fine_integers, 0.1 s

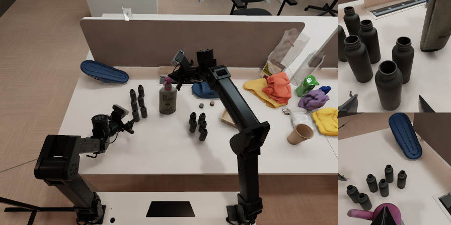R 513 3 278, 36 82 -44, 91 -41 0, 0. L 422 202 79, 78 -52 -36, -55 -83 1, 54. Camera -85 21 863, 57 -2 -82, 0 -100 2
51305,270,27780,-19010,-12348,-11811,0,42221,20226,7943,22450,-6642,15389,5378

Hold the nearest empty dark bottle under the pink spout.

51299,280,27807,-19017,-12344,-11814,0,44086,19323,6227,22326,-6472,15852,5378
